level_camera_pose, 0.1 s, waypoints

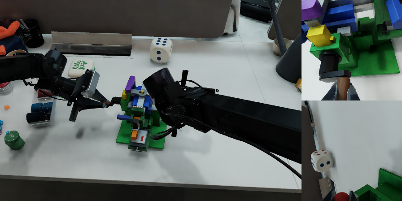R 87 474 443, 22 61 76, -16 80 -58, 19. L -140 523 473, 86 51 0, -16 26 -95, 14. Camera 616, 0 73 68, 100 0 0
R522619361522561576484580442019 L465631368586551500484526405014

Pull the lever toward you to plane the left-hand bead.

R520619355534561572476579444000 L465631368586552500485525404000
